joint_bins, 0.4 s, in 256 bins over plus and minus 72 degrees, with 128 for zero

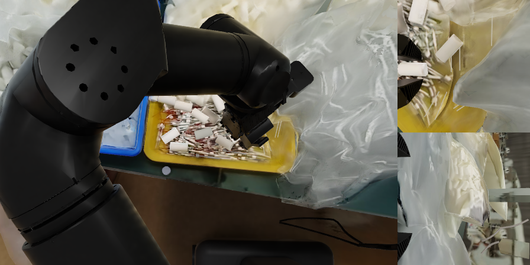R joints 9 -12 -57 -140 -3 55 77, 364 -437 246, 89 37 -27, 38 -92 -1, 94. L joints 62 150 43 -113 128 47 24, 343 150 32, 0 0 -100, -78 -63 0, 25. Camera 175 241 780, 22 0 -97, 2 -100 1

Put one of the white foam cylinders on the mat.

128 128 128 128 128 128 128 255 128 128 128 128 127 128 128 25
